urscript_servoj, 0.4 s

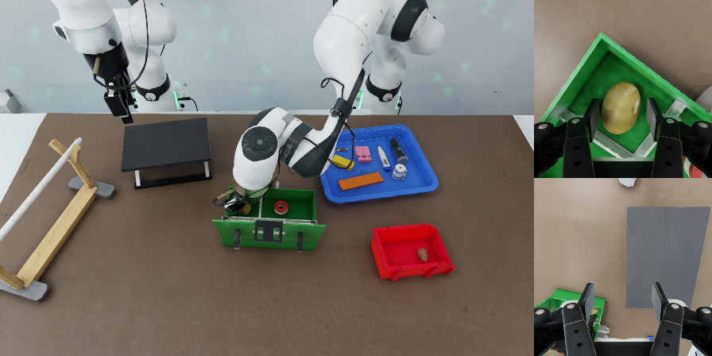R joints 1 -23 7 -123 4 102 90, 437 -322 299, 2 2 -100, -99 -17 -3, 60. L joints -41 40 -5 -81 -11 117 112, 512 -71 16, -20 -12 -97, -54 84 1, 49. Camera 1034 -25 847, -60 1 -80, 1 100 1
servoj([0.0253, -0.3969, 0.1192, -2.1502, 0.0650, 1.7787, 1.5645]) # right
rq_move(82) # right
servoj([-0.7131, 0.6995, -0.0930, -1.4188, -0.1853, 2.0448, 1.9574]) # left
rq_move(111) # left

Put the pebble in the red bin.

rq_move(79) # right
servoj([-0.7121, 0.7000, -0.0929, -1.4127, -0.1853, 2.0404, 1.9576]) # left
rq_move(110) # left
